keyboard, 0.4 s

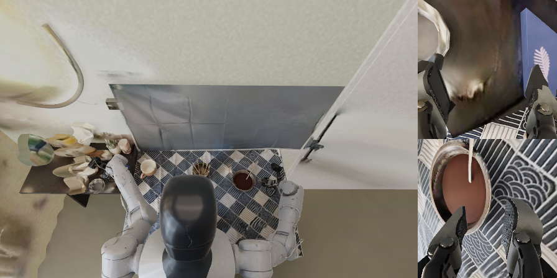R 369 1337 599, -50 68 54, 79 61 -5, 36. L -577 1273 617, -50 83 24, 37 -4 93, 75. Camera 1424, 2 82 57, 100 -3 0

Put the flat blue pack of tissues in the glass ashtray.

R> x1 L> d22 r2 w26 e1 j1
